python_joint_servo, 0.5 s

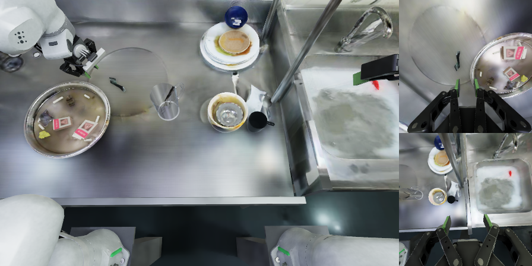R joints -3 -63 -8 -161 -4 125 -5, 343 -362 379, 47 1 -89, -2 -100 -2, 88. L joints -100 -51 101 -119 64 122 91, 593 392 139, 14 1 -99, -85 52 -12, 40. Camera 74 3 699, 43 -1 -90, -1 -100 0
right.servo_j([-0.050, -1.108, -0.141, -2.808, -0.067, 2.177, -0.086])
right.gripper.move(0.088)
left.servo_j([-1.739, -0.897, 1.756, -2.083, 1.113, 2.136, 1.593])
left.gripper.move(0.040)

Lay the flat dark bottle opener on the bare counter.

left.servo_j([-1.730, -0.878, 1.747, -2.100, 1.077, 2.107, 1.617])
